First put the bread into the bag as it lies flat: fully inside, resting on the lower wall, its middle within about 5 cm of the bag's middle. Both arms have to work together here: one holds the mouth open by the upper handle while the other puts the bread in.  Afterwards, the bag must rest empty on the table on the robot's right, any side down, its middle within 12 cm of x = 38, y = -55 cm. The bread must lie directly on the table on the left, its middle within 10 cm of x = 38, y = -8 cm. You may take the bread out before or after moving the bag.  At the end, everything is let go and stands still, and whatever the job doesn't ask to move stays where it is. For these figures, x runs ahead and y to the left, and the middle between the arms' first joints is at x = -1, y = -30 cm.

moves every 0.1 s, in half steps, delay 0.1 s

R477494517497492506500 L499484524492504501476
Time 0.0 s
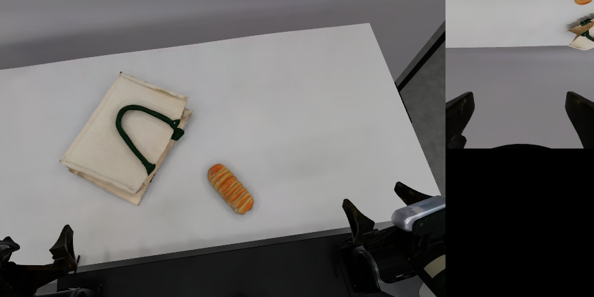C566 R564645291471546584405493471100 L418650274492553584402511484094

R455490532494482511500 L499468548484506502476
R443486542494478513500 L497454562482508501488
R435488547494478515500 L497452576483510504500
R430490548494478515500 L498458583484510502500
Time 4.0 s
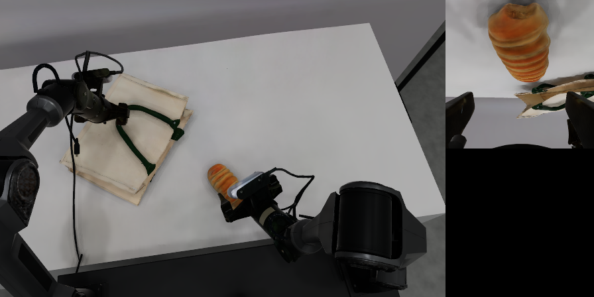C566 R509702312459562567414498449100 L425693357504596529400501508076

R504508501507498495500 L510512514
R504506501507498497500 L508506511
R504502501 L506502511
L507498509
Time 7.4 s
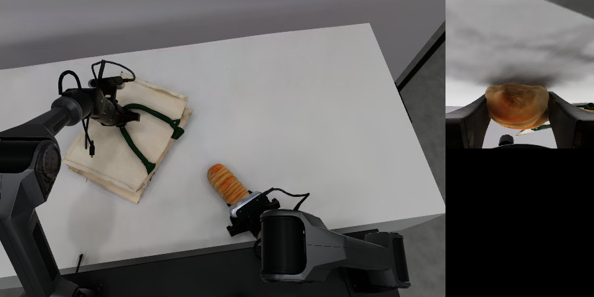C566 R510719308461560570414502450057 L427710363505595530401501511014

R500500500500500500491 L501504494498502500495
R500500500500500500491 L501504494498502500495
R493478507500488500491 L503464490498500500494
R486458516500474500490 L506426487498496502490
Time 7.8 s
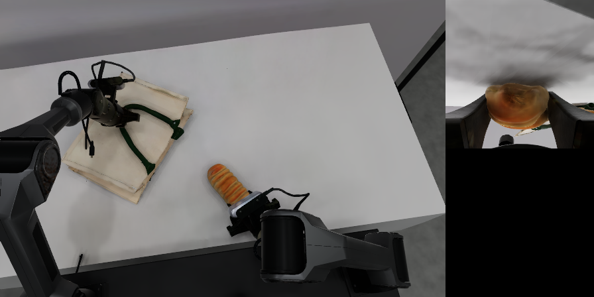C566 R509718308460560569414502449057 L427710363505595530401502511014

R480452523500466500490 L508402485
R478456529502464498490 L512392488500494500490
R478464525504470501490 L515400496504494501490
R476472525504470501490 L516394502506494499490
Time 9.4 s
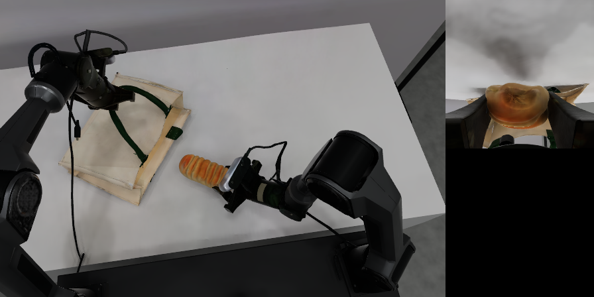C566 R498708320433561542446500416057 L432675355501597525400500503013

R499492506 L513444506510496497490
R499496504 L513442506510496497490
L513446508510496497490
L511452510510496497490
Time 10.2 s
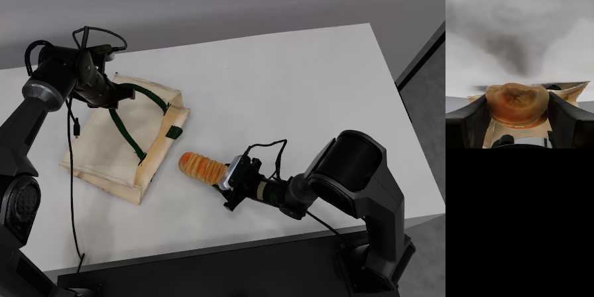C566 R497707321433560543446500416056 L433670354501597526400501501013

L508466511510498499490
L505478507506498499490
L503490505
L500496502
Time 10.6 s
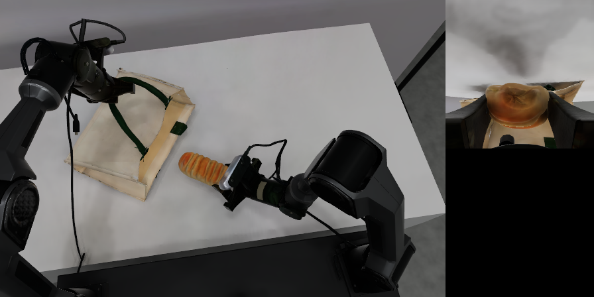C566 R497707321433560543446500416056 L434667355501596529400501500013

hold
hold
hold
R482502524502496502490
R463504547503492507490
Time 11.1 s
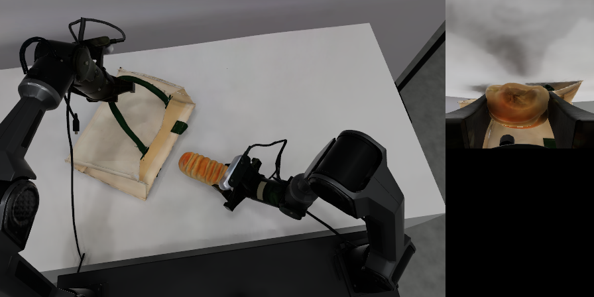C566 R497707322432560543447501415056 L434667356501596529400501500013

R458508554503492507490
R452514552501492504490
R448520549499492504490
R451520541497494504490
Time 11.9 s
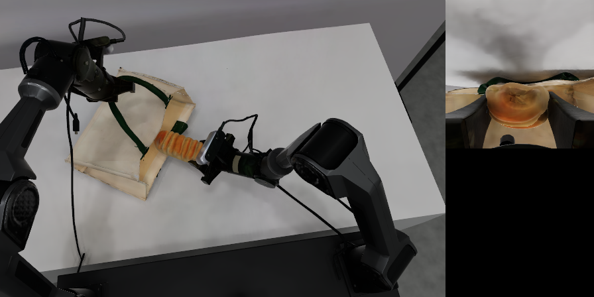C566 R478708340425552541453502412056 L434667356501596529400501500013

R432520522499500506490
R441518514
R439518517
R434520523495502503490
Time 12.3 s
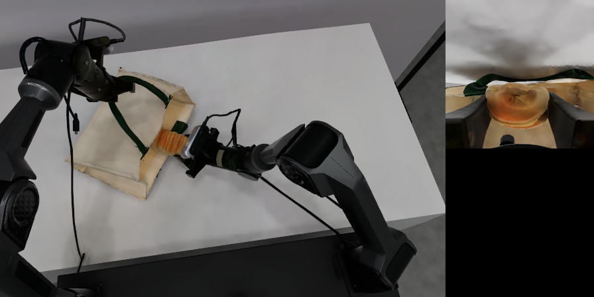C566 R466710344423549540455503411056 L434667355501596529400501500013

R453518517
R457524516494502501490
R453528515494502499490
R447530517494502497490
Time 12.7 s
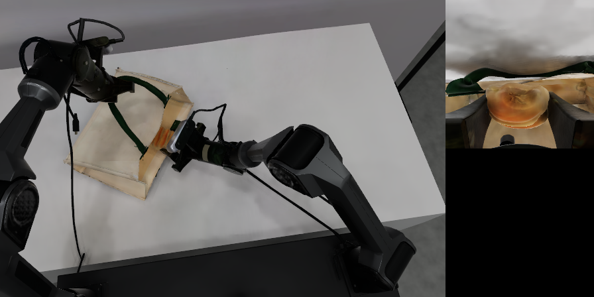C566 R457710350421546542454502411056 L434667355501596529400501499013

R449536515493502495490
R454538511493502495490
R454534509492502497490
R471532502492500497490
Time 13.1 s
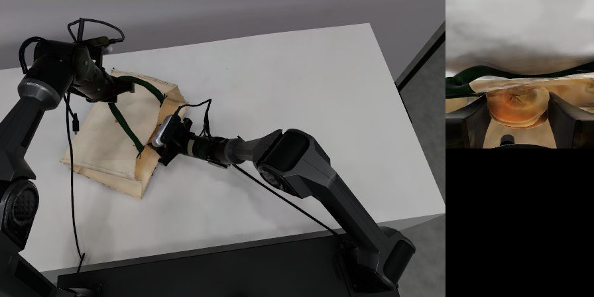C566 R449712353422546542454502411056 L434667355501596529400501499013

R488530496493500495490
R501528492493500495532
R503528490495502495532
R503526490494502497521
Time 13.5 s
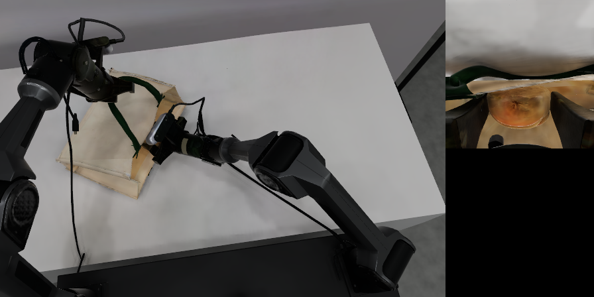C566 R448713353422547541454501411085 L434667355501596529400501501013

R501520492
R501514494
R501514494
R503512496
R520506487
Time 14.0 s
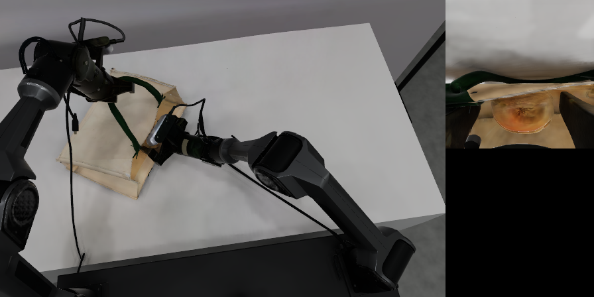C566 R448714353422547541454501411086 L434667355501596529400501501013

R537502479
R552496475
R552488477
R546484489
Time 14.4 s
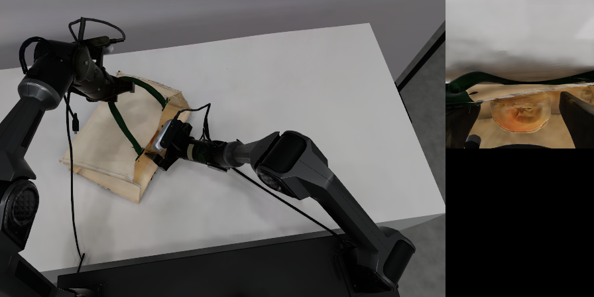C566 R453714348422549539455500411086 L434667356501596529400501501013

R541480496
R534480501
R528480502
R524478503
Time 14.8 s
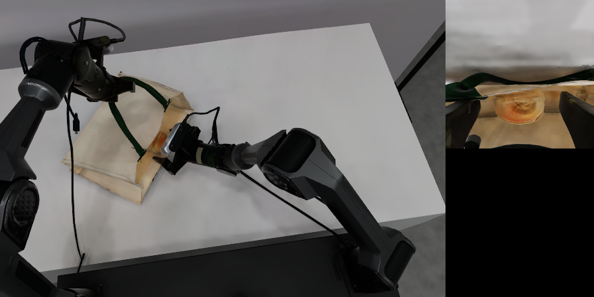C566 R458713346423550539455499411086 L434667356501596529400501500013

R522476503
R522476503
R519474505
R515474506
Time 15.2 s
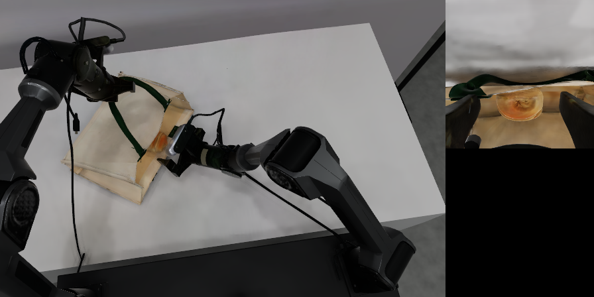C566 R461713344423551539454499411086 L434667356501596529400501500013

R509474509
R504474511505500505500
R503474510505500505500
R503474510505500505500
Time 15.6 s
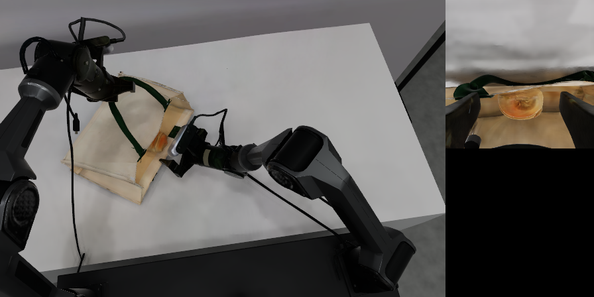C566 R462713344423551539454499411086 L434667356501596529400501500013

R503474510505500505500
R501478510506500503500
R497484506
R498492502
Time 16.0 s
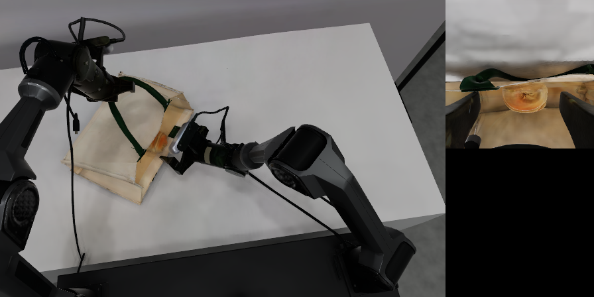C566 R463710346423549540454500411086 L434667356501596529400501500013

hold
hold
hold
R475508508500496502500
R451518519501492504500
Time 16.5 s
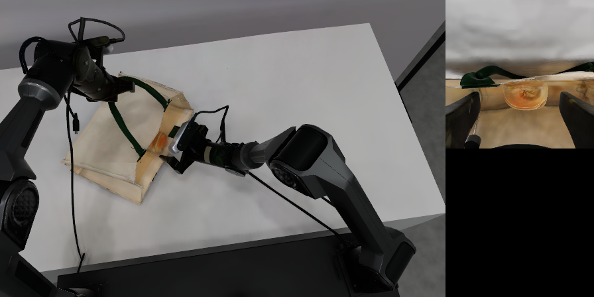C566 R462710346422548541454501411086 L434667356501596529400501500013

R434524525499492504500
R434536525498494500500
R458534512495498495491
R480526501495498493491
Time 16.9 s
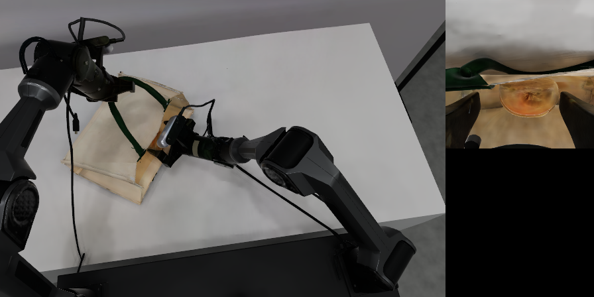C566 R452712352419544539457501410083 L434667356501596529400501500013

R493522493495498495482
R497518492497498495482
R497518493497500495482
R497516493497500495482
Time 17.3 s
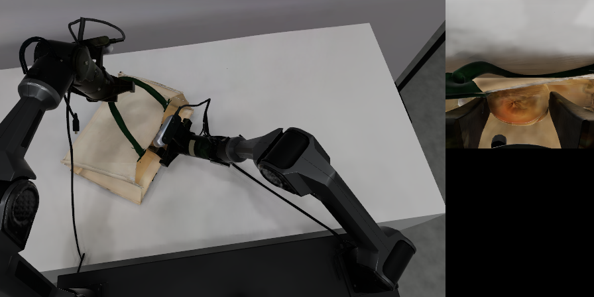C566 R451712351419546538457500409058 L434667356501596529400501500013

R499514496496500497482
R501512496498500498482
R503510496498500498491
R503510496500500498491
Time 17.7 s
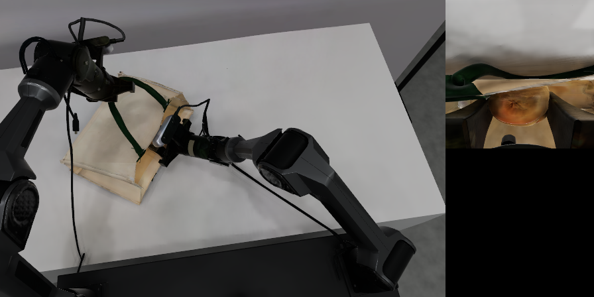C566 R451713351420546538457500410055 L434667356501596529400501500013

R494506499500500498491
R484500502
R475502502
R473506504
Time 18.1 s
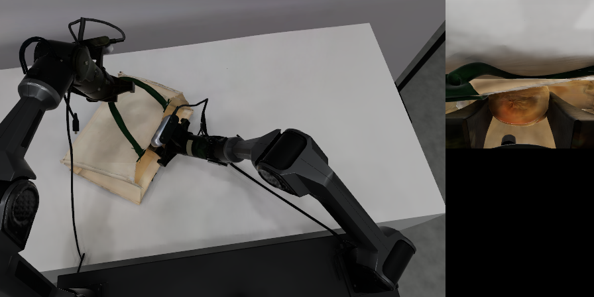C566 R449713352420546538457500410055 L434667356501596529400501500013

R482506501498500498533
R492504499498500498533
R500504500498500498521
hold
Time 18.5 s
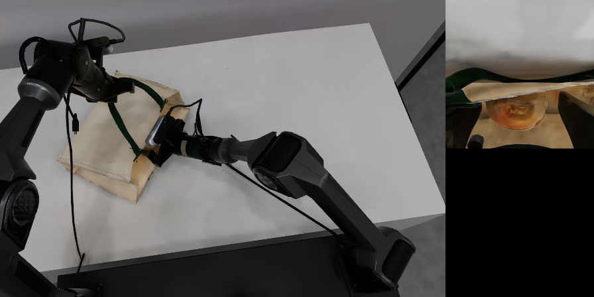C566 R446715351421548537457500410086 L434667355501596528400501500013

R498492502
R497490504
R497492504
R519486493
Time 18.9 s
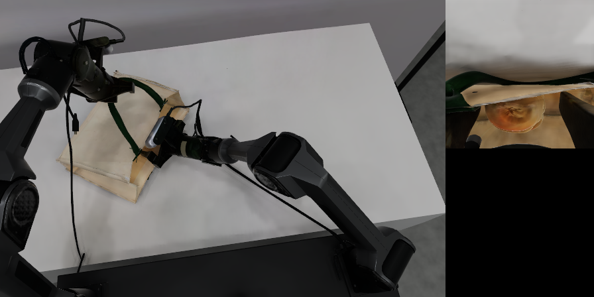C566 R447715351421548537458500409086 L434667355501596528400501500013

R537482485
R547480483
R544476488
R537476495503502505500
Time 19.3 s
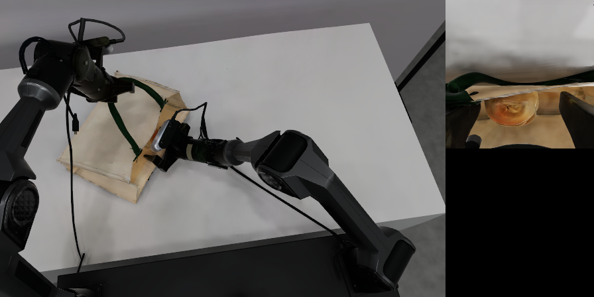C566 R452714347421550536459500409086 L434667355501596529400501500013

R531476496503502505500
R525478498503502507500
R520478499503502507500
R518476501503502507500
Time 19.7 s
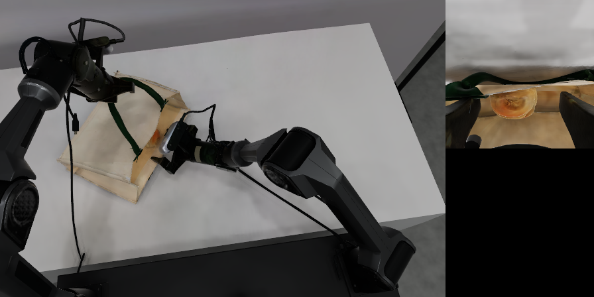C566 R456713346421550536458499409086 L434667355501596529400501500013

R518476503503502505500
R518476503503502505500
R516478504503502505500
R509482505503502505500
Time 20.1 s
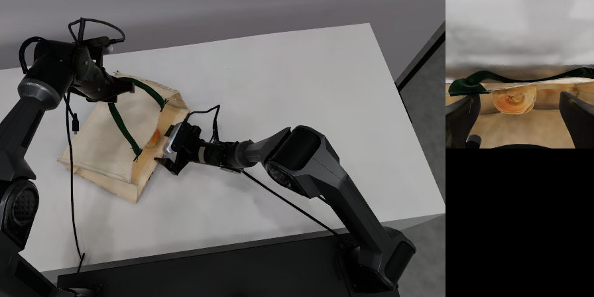C566 R459712345421550536458499409086 L434667355501596529400501500013

R505482507503502505500
R503484507503502505500
R503484507503500505500
R505484507503500505500
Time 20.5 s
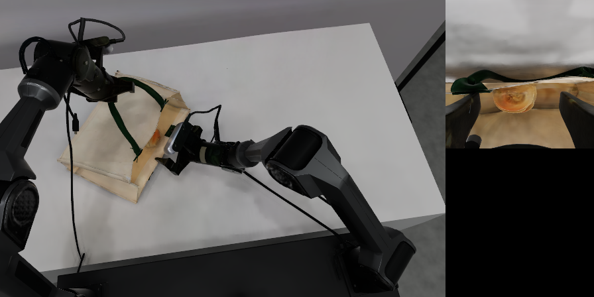C566 R459711345421549536458499409086 L434667355501596529400501500013

R503486505
R502492502
hold
hold
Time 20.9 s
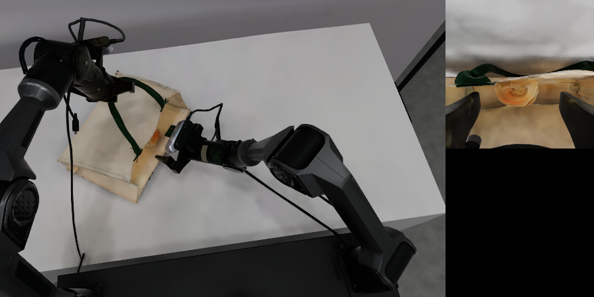C566 R459710346420547537458500409086 L434667355501596529400501500013

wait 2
R486502514508490499500
R470502528514480500500
R456504538518474499500
R455512534514474498500
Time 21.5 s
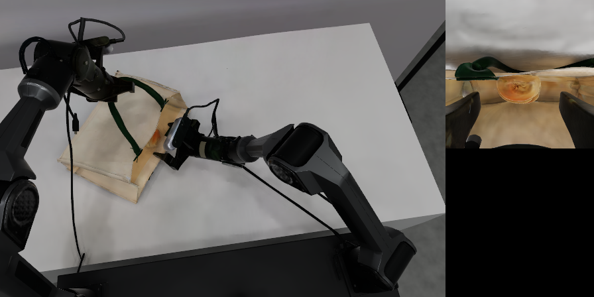C566 R455708350416543534466506406086 L434667356501596529400501500013

R469518520509484495500
R474524512503492494500
R474526510501496494500
R474524510
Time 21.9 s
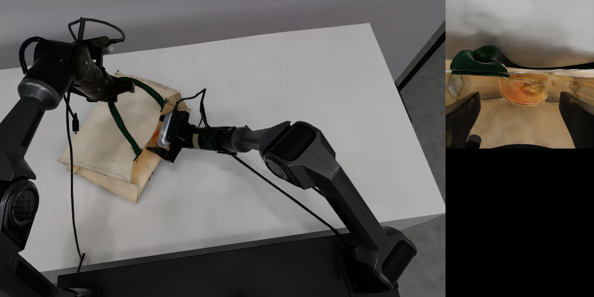C566 R450709354414542529473511404086 L434667356501596529400501500013

R477522507
R480522501
R480522499
R482524499
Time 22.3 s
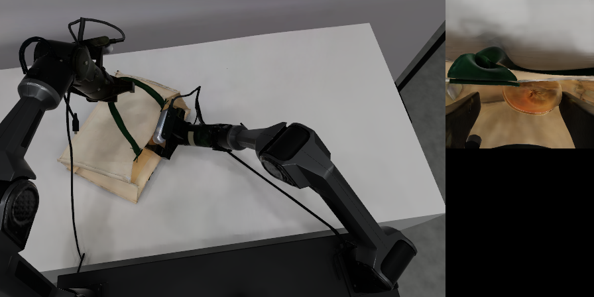C566 R447711356414542529473511404086 L434667356501596529400501500013

R480524499
R482524499
R486520498497500495491
R490516497497500495491
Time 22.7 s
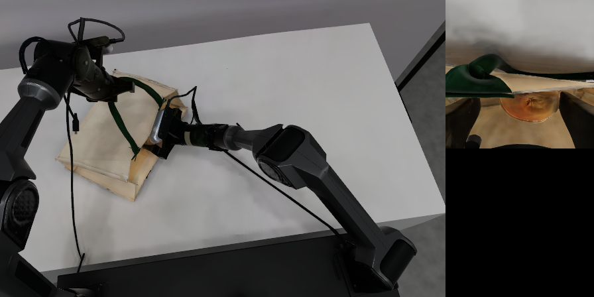C566 R445712356414542529473511404080 L434667356501596529400501500013

R493514495499500496482
R495512495499500496482
R495512495501500496482
R495512495499500496482
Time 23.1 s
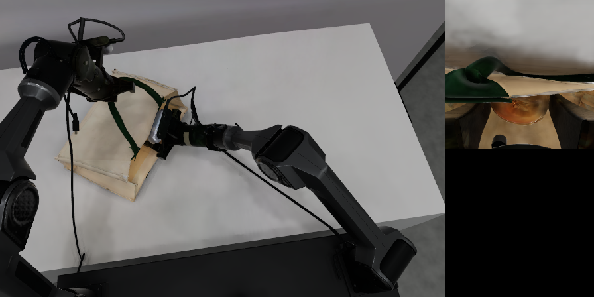C566 R445712356414543529473511404058 L434667356501596529400501500013

R497510495498500498482
R499508496498500498482
R498508498500500498491
R499508496500500498491
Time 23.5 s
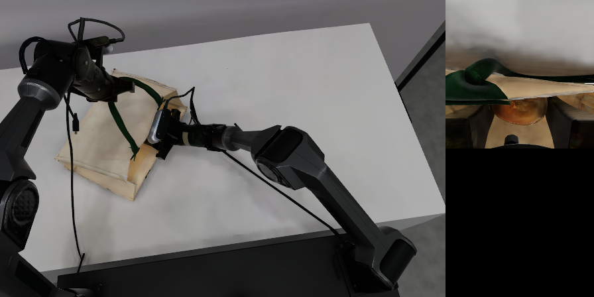C566 R444713356414543529473510404052 L434667356501596529400501500013

R501506496500500498491
R501506496
R501506496
R502504498
R500504498
R502504498
R502504498
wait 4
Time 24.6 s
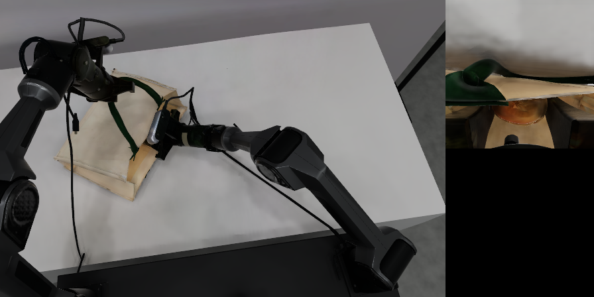C566 R444713356415543529473511404052 L434667356501596529400501500013

R528494490496504499490
R554484478492508499490
R551484481492506499490
R559480484492508501490
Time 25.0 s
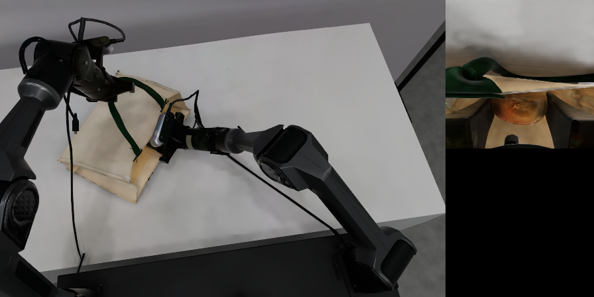C566 R449712352416546529471508405052 L434667356501596529400501500013

R569476484492510501490
R571476486492512501490
R576474491492516501490
R580472492492518501490
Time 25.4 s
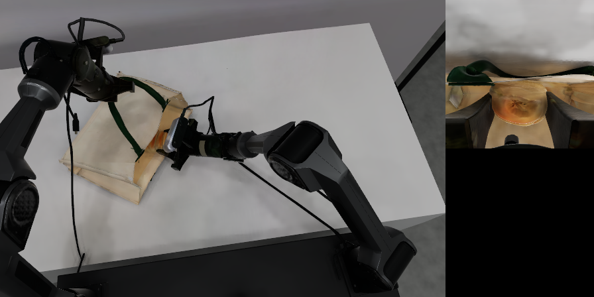C566 R460710346418549530468504405052 L434667356501596529400501500013

R582470490494518501490
R584468492494520501490
R584466492496522501490
R584464494496522501490
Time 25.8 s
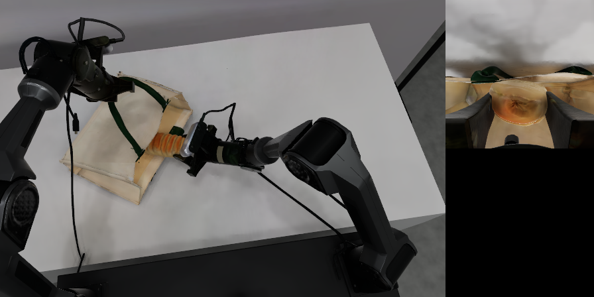C566 R473707341422553534460501408052 L434667356501596529400501500013

R585462498498524502490
R586460505500528502490
R582458508502528502490
R583456516501530504490
